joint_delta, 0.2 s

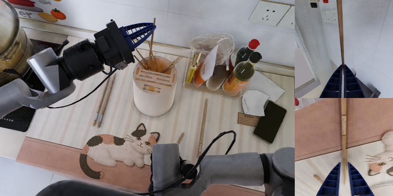R joints -68 -46 86 -129 135 -87 30, 268 -116 26, 20 -7 -98, 29 96 0, 16. L joints -47 57 -39 -106 -158 1 47, 533 16 391, 63 -77 12, 77 64 -1, 4. Camera 143 -61 875, 37 8 -93, 21 -98 0

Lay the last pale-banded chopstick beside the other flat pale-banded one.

R459505560515498548532501 L573457495543468563541496
